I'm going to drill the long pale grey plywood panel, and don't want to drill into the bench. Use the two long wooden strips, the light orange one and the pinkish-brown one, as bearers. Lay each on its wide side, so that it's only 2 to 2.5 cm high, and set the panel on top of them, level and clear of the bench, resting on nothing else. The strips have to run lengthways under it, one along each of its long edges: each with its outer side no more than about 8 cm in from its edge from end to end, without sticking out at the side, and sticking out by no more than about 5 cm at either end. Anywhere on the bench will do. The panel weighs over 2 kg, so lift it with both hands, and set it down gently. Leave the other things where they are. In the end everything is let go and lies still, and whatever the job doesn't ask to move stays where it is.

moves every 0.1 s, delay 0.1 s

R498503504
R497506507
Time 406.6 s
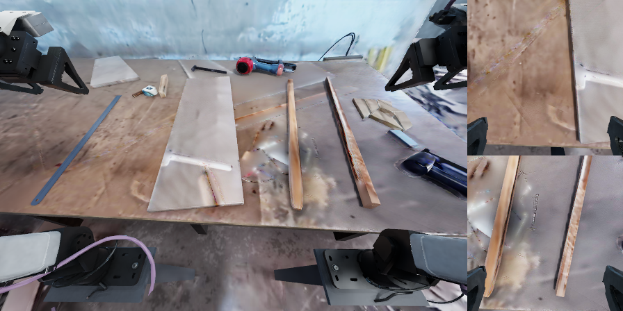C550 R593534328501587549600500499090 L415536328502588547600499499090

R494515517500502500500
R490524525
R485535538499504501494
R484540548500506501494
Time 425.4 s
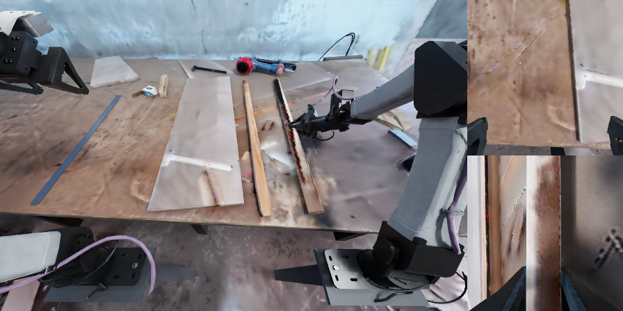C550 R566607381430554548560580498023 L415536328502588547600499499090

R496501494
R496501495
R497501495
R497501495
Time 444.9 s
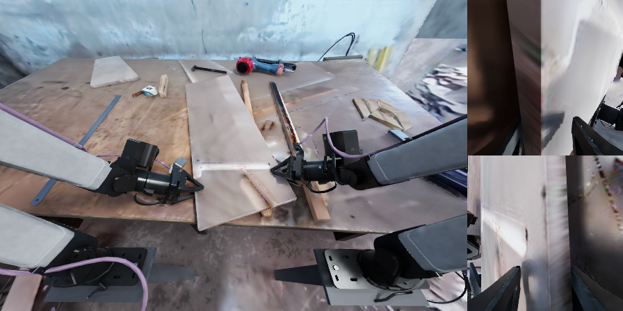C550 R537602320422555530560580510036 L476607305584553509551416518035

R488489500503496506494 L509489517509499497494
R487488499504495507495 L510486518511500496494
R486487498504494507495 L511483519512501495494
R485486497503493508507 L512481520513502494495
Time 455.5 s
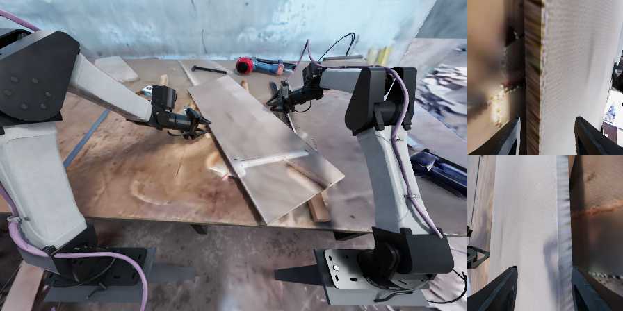C550 R543595403417551524556579524041 L476601374569556546547417530040

R501502502 L500494511505498500500
R501502502 L500494511505498501500
R501502502 L500494512505498501500
R501502502 L499494512505498501500
R501502502 L499493512505498501500
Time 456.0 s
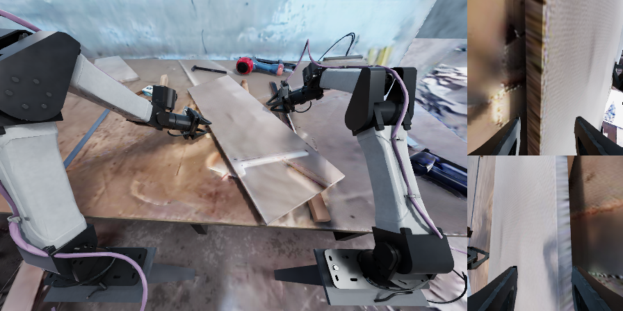C550 R543595403418551524556579524041 L476601374570556545547417530040

R501502502 L500493512506498501500
R501502502 L500493512506498501500
R501502502 L500493512506498500500
R501502502 L499493512506498500500
R501502502 L500493512506498500500
R501501502 L500493512506498500500
L500493512506498500500
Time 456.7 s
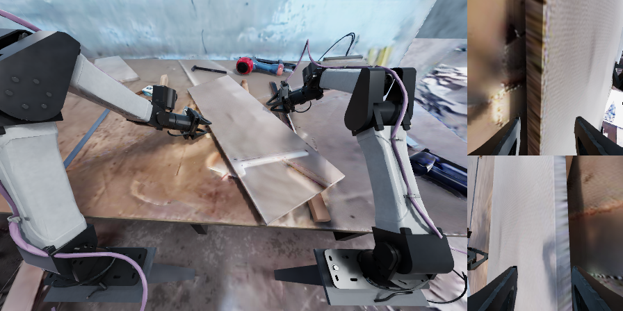C550 R544595403418552524557579524041 L476601374570556545547417530040

L499493512506498501500
L500493512506498500500
L499494511505498501500
L499494511505498501500
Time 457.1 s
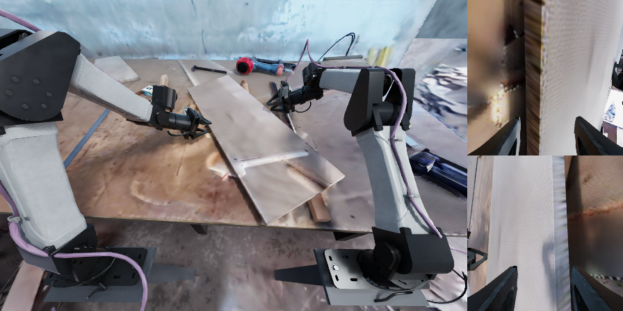C550 R544595403418552524557579524041 L476601374570555546547417530040

L499494511505498501500
L499494511505498501500
L499494511505498501500
R497505499 L501497513505498501500
R493508499 L502500516505498501500
R493514499 L503506514505498501500
R492519497 L503511511503498501500
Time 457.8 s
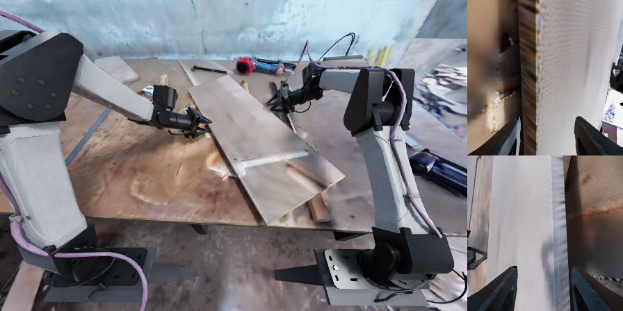C550 R543596404418552524557579523041 L476602376570555547546416529040

R493519497 L503513508502497501500
R495519497 L504512508502497501500
R494514497 L506506509502497501500
R492511496 L509502509503498501500
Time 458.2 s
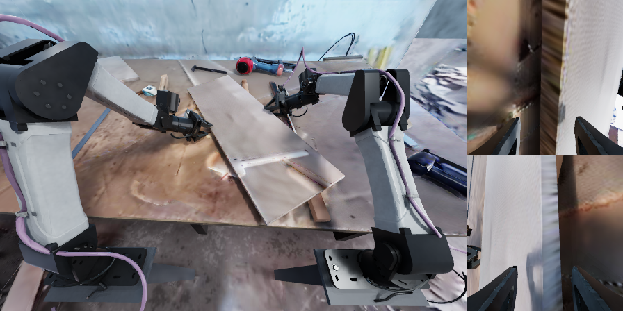C550 R542601403418552524557579523041 L477607377569556546547417530040

R489507495 L510498510503498501500
R488502495 L510498510502498500500
R484502492 L511496510502498500500
R480502489499499498500 L512496510502498500500
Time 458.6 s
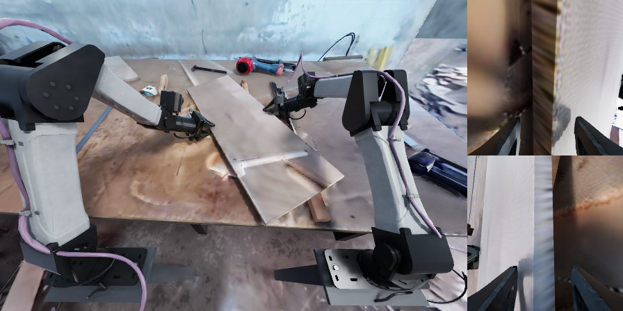C550 R541602402417550525555580523041 L479607378569555547547417529040

R477502486498498498495 L513495508503499499495
R474502483497496499495 L513494507503500499495
R475500482497495500494 L512491507505500498494
R477499482497495501494 L514485508507501497494
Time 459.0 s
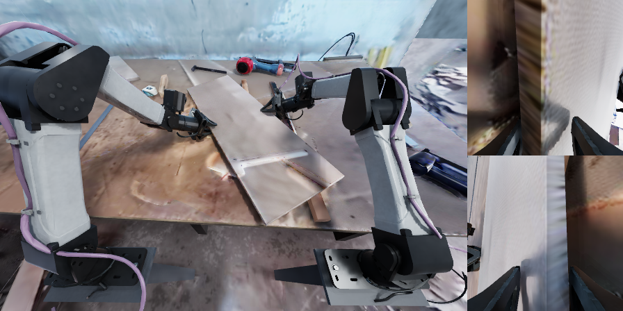C550 R536602401416549524554580524036 L481607379569555546547417529034

R479496484498495501495 L516481509508502496494
R476492483498494502495 L518477510510503495494
R473486483500493503507 L520471511512503494495
R470479484501492505500 L522466513513504493495
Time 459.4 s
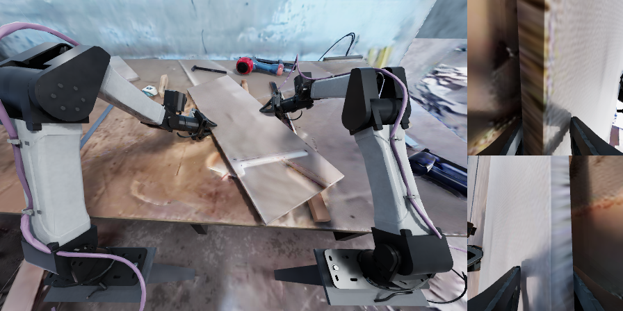C550 R536602401416549524554580524036 L481607379569555546547417529033

R468470485504491506500 L525456515517505492507
R466460487507490508500 L527447518520506491500
R465450488509489509500 L529436521523507489500
R464440490512488510500 L531425523527507488500
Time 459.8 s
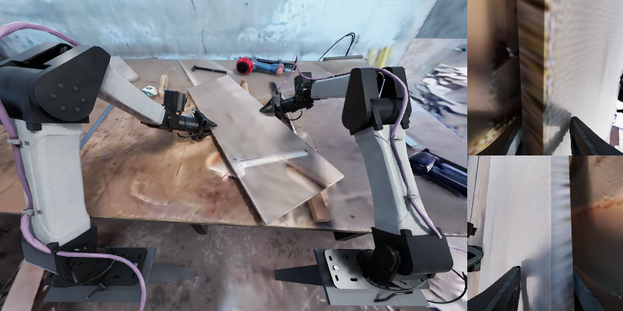C550 R536602401416549525554580524036 L481607379569555546547417529033

R463431491515487512500 L533415525530508487500
R462422492517486513500 L534404527533509486500
R462418492518486513500 L535395528536509485500
R462414492519485514500 L536387529538510485500
R462413492519485515500 L536384529538510485500
R462411492519485515500 L536381529538510486500
R462409491519485516500 L536378529538509486500
R462407491520484517500 L536375529538509487500
R463406490520484517500 L536371528538509488500
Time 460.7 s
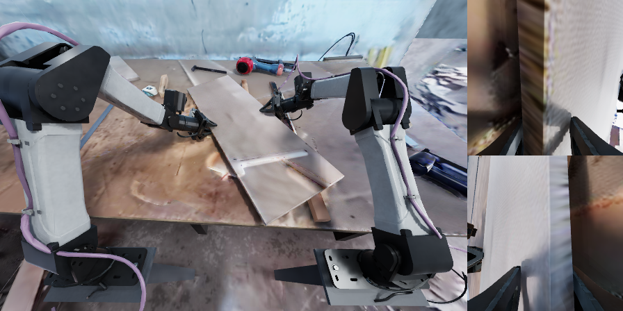C550 R537602401416549525554581522036 L481607379569556546548417529033

R463403490521484518500 L537367528538509488500
R463401490521483518500 L537365527538509488500
R463399490522483519500 L538363527538508487500
R464397490523483518500 L538361526538508486500
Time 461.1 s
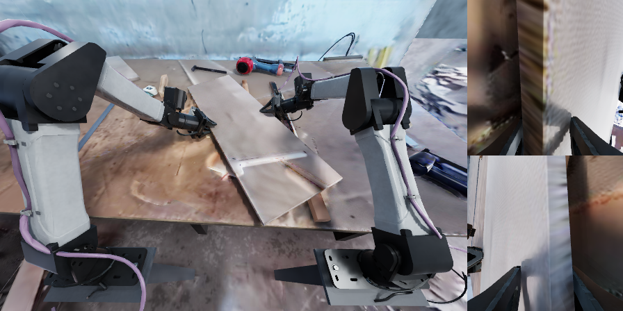C550 R536603401416548524553582520036 L481606379567558546551419529033

R464396490524483518500 L539360527538509486500
R465395490524483518500 L540360527538509485500
R465395491524483517500 L540360528539509485500
R465395491525483517500 L540361527539509484500
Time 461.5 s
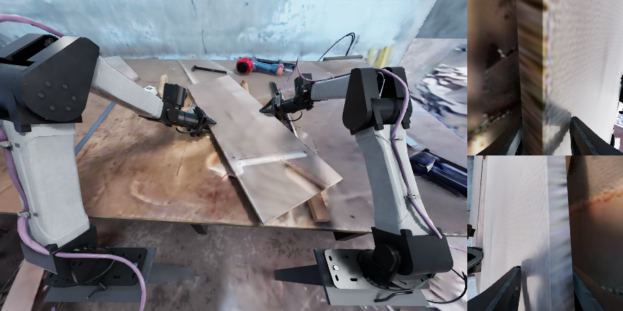C550 R536602401415546524551584519036 L480604379566560545553420529033

R465395491525483516500 L541362528540509483500
R465395491525483516500 L541363528540509483500
R465396491526483516500 L541363528540510483500
R465396491526483516500 L541363528540510483500
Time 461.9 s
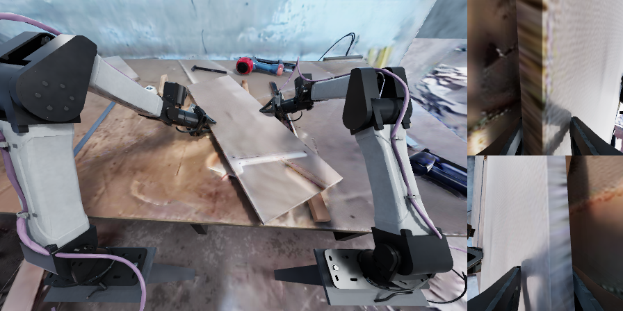C550 R536602401415546524551584519036 L480604379565561545553421530033

R466396491526483516500 L541363528540510483500
R465396491525483516500 L541364528540510482500
R465395491526483516500 L541364528540509482500
R465395491526483516500 L541364528540509482500
R466395492526483516500 L541364528540510482500
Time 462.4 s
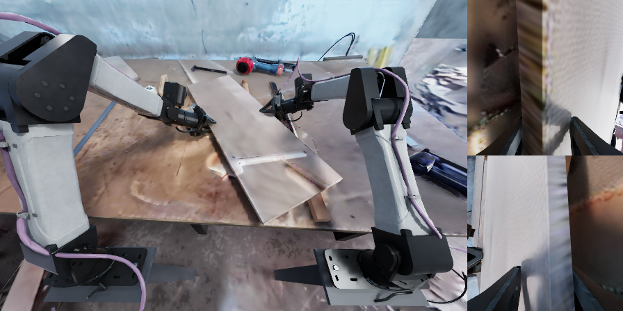C550 R536602401415546524551584519036 L480604379565561545554421529033

R466394491526483516500 L541362527540509483500
R466392491526483516500 L541361527540509483500
R466389491527483516500 L540358527540509483500
R466386491528483516500 L540355527541509483500
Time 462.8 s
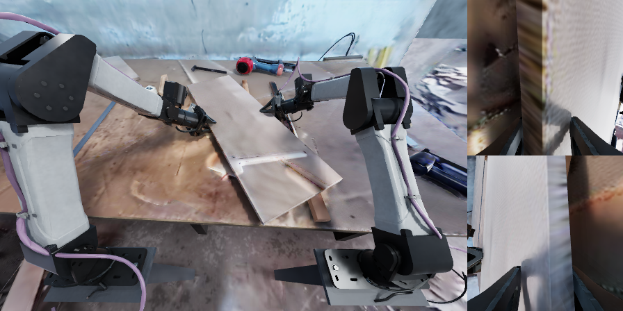C550 R536602400414546524550585518036 L480603379565561545554421530033

R466382491529483516500 L540351526542509483500
R466379491530482516500 L540348527543509483500
R467376491531482516500 L540346527544509483500
R467374492532482516500 L540344527544510482500
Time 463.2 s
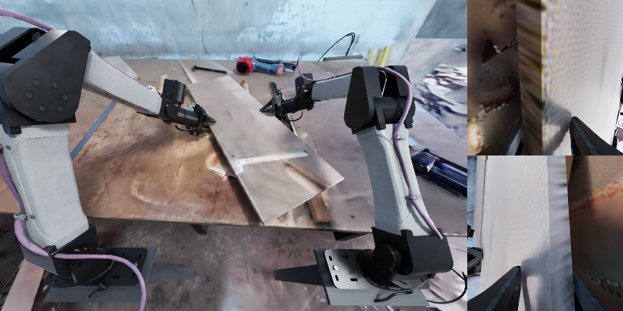C550 R536601400414546524550585517036 L480601378563563546555422530033

R469373492533483516500 L542344527545511482500
R470374492534484516500 L543344527545511482500
R474377492534485516500 L546348527545513482500
R476380492534485515500 L549351527544514482500
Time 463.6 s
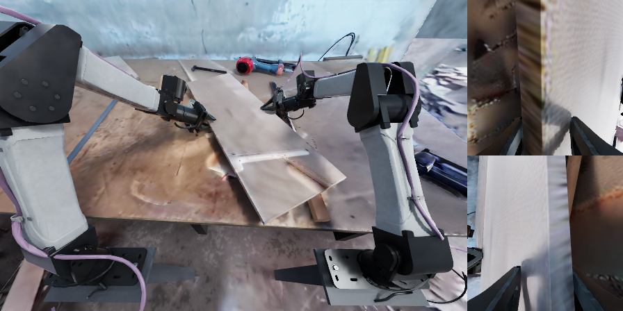C550 R537598399414545525550585517036 L481598379563562546556422529033

R480383493534486514500 L551354528543515481500
R483386492534488514500 L554357528543517481500
R487389491534489513500 L558361527542519480500
R490392492535490512500 L561365528541520480500
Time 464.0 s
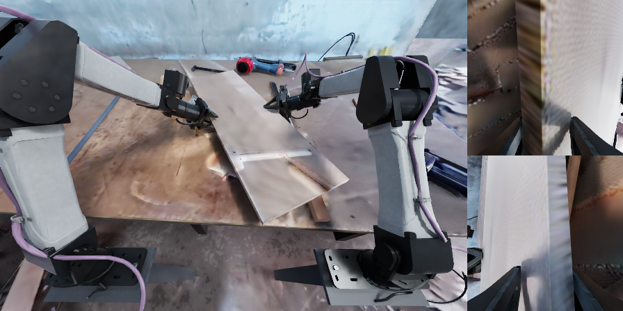C550 R541595398415544529549586516036 L484595380564563544558423525033

R492396493535491510500 L563370528540522479500
R493400493535491509500 L565375527539523478500
R493402493535491508500 L565378525538523478500
R492403493535491507500 L564378523537523478500
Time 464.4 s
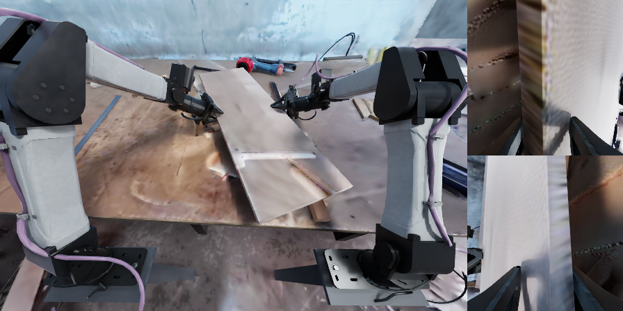C550 R548594396417543536550586512036 L490593382568562540560422520032

R491403493535492506500 L564378521537523477500
R492402494536492505500 L565377520536524477500
R492401495536492504500 L565377519536524476500
R492401497537492504500 L566377518535524476500
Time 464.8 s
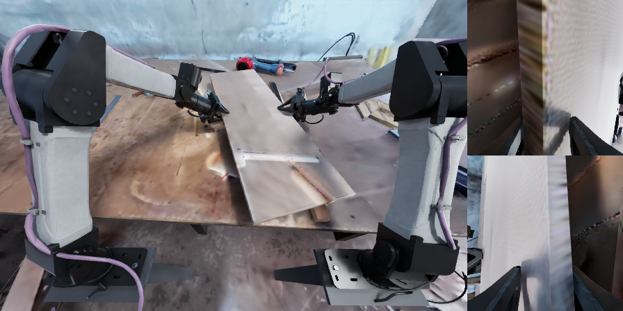C550 R555595393421544543551586507036 L496594385571562533561422515032

R492402497537491503500 L566377516535524476500
R492404497537491503500 L566378514534524476500
R492405497537491502500 L566379512533524476500
R492406497537491501500 L566380510532524475500
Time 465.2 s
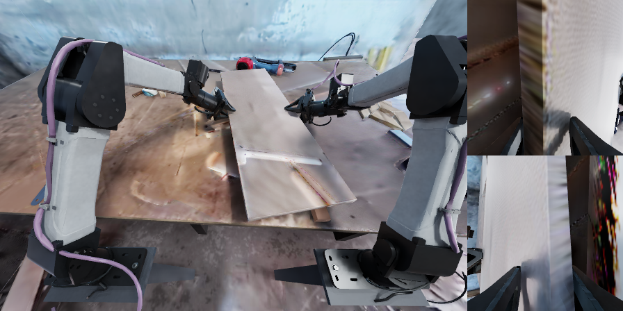C550 R562594391425544550552585503036 L502593388574561527561421509032

R491407497536491501500 L565380508531524475500
R489408498537490500500 L564380506531523475500
R486408499536489500500 L561379504531522475500
R484408500537488499500 L559379503530521474500
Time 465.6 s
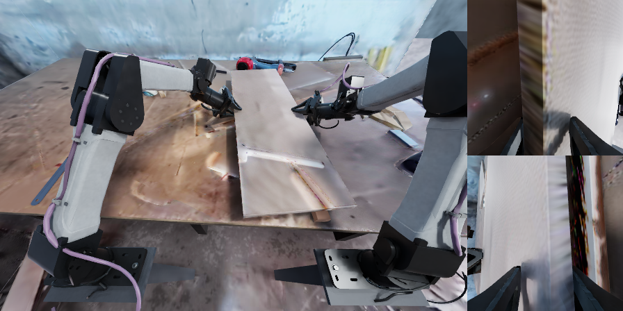C550 R568594388430544556553585499036 L508594390576561522561421504032

R480408501537487499500 L556378502530520474500
R479409502537486499500 L554378501530520474500
R475409503536485499500 L551378500530518474500
R473409504536484498500 L549378499530517473500
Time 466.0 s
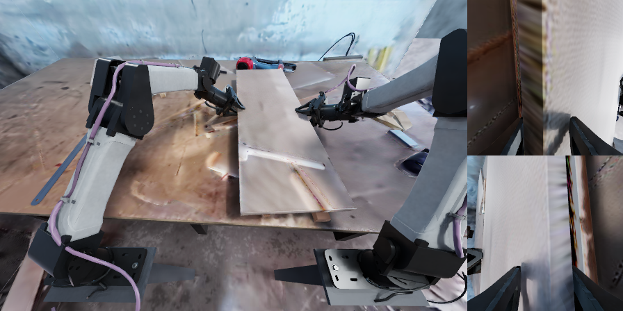C550 R571593387432544558553585497036 L511594392577561519561421502032

R472409504536483498500 L547378498530517473500
R472409504536483498500 L547378498530517473500
R472410504536483498500 L547378498530517473500
R472409504536483498500 L547378498530517473500
R472409504536483498500 L547378498530517473500
R472409504536483498500 L547378498530517473500
R472410504536483498500 L547378498530517473500
R472410504536483498500 L547378498530517473500
R472414504536483499500 L548379498530516473500
R472418504535482499500 L548379499531516473500
R473429504534482500500 L549382499531515474500
R474440504533481501500 L550385500531515474500
R475448504532481502500 L552388500532514475500
R475457504531480502500 L553391500532514475500
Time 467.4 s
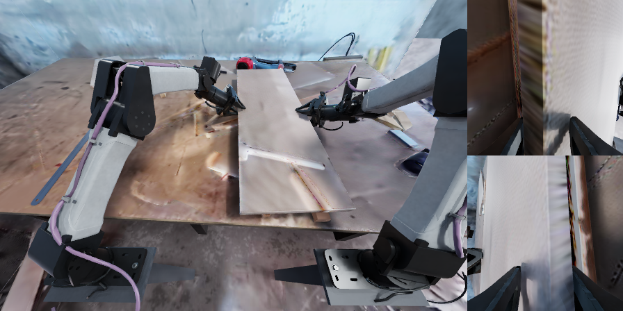C550 R571594388432544559553585498036 L511594392577560519561421501032

R476461503530480503500 L553394500532513476500
R475462503529480502500 L554395501531513476500
R475460503529481502500 L554394502532513475500
R476458504530482501500 L554392504532513474500
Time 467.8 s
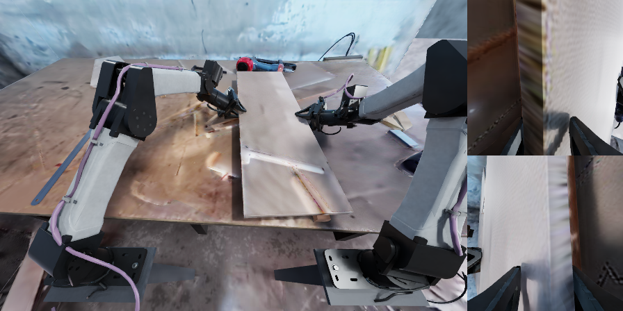C550 R572600387430542557550587498036 L512598391576562519563422502032

R475455505531482501500 L554391505533513474500
R474454506531482500500 L554391507533513474500
R474454505531482500500 L554391507533514473500
R474454505531483500500 L553392507532514473500
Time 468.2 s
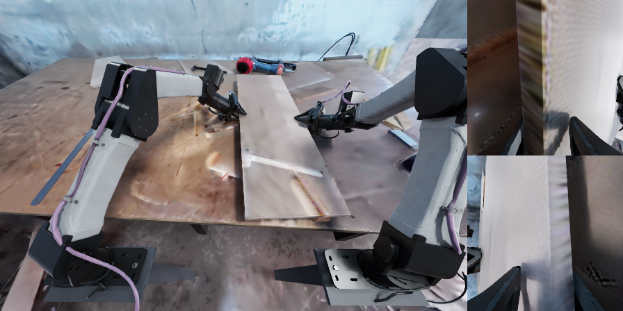C550 R573604387429541557549587498036 L513601390575563520564423502032

R473454505530483500500 L553392507532514473500
R473454504530482500500 L553391507532514473500
R473456504529482500500 L553393507532514473500
R472459503529482500500 L553396507532514474500
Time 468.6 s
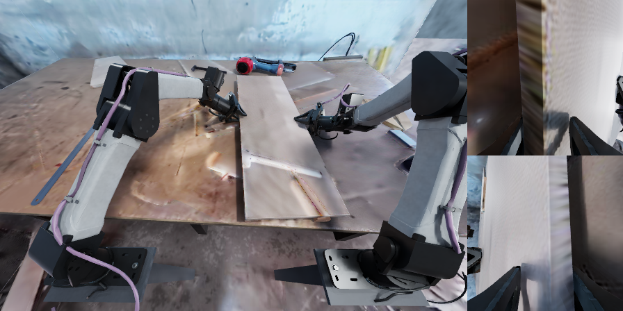C550 R573605388429540558549587500036 L513602391576562521563422502032

R473463503528483499500 L551400507531514475500
R474467502526484499500 L550404508530513476500
R476472500522485499500 L546414507527512478500
R478477499519487498500 L542424507524511480500
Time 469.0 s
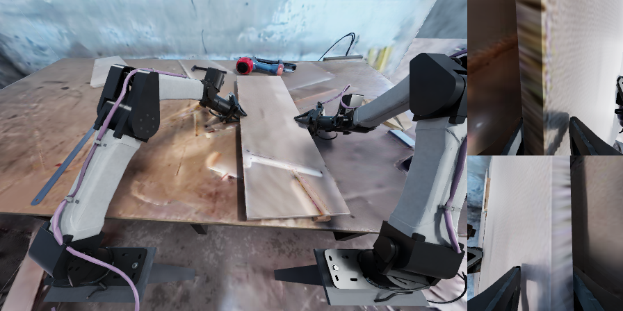C550 R573605389429538559549587503036 L513602391576562521563422502032

R480481497515489498500 L537433507521510482500
R481484496511491498500 L533442507517509485500
R483487495508492498500 L528450507514508487500
R485491493505494497500 L523459507511507489500
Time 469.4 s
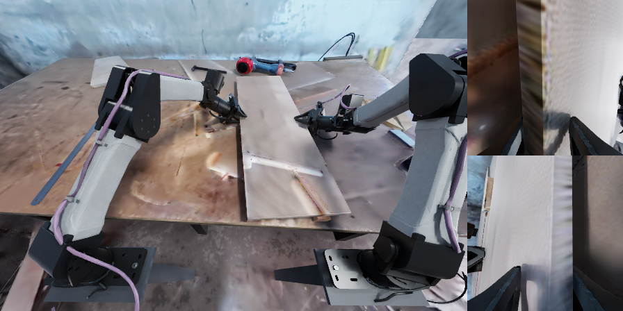C550 R573605389429538559550586505036 L513604391576562521563422502032

R487494492502496497500 L519468506508506491500
R488497491499497496500 L514478506505505493500
R490500489498498496500 L510485506504503496500
R492502488496499495500 L506492505502502498500
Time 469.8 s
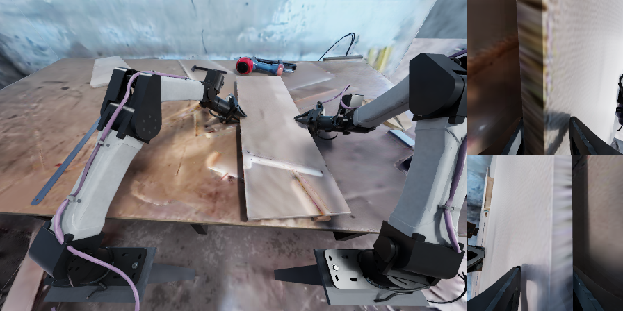C550 R573604389429538559550586505036 L513604391577561518562421503032

R492503488496499495500 L505492505503501498500
R492503488496499495500 L505494505503500499500
R492502488497499496500 L505494505504500499500
R492502489497499496500 L505493505504500499500
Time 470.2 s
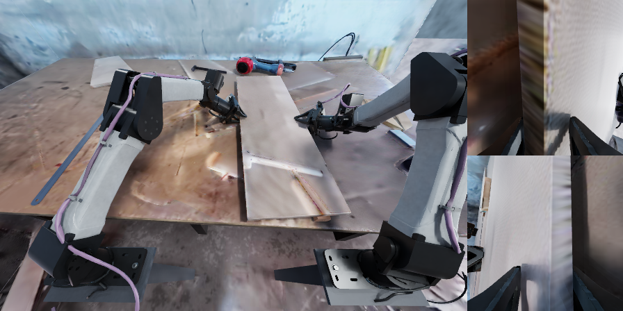C550 R573604389430539559551586504036 L513604391577561517562421504032

R492502488497499496500 L505493505504500499500
R492502489497499496500 L505493505504500499500
R492502488497498496500 L505493506504500499500
R492502488497498497500 L505493505504500499500
R492502488498498497500 L505493505504500499500
R492502489498498496500 L505493505504500499500
R492502489498499496500 L505493505504500499500
R492502489498499496500 L505493505504500499500
R492502488498498497500 L505493505504500499500
R492503488497498497500 L505493505504500499500
R492503488497498497500 L505494505504500499500
R493503489497499497500 L503494505503500499500
R494503491498499498500 L502494505503500499500
R495503492498499498514 L501494505503500499514
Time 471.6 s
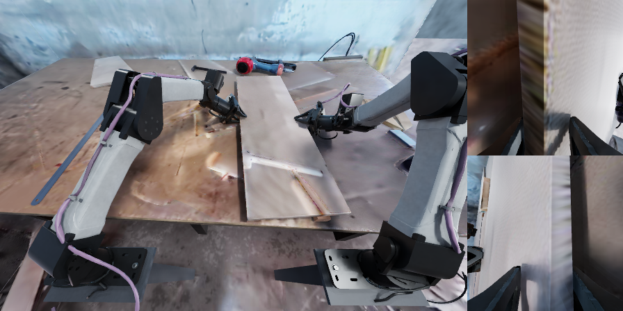C550 R573604389430540559551586503036 L513604391577561517562421504032

R497503493498499499508 L500494505503500499511
R500502493 L497495503502500499506
R504500495 L492499500
R512498496 L484497499
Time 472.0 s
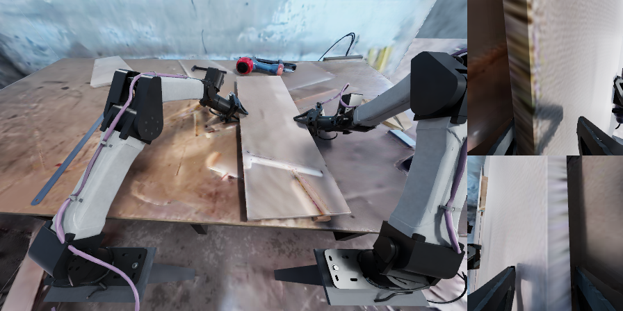C550 R573605388430541558552586502044 L514602392578560518561421502044

R518496496 L477496499
R524490495 L472489495
R527483494 L467477492
R522468490 L469458487
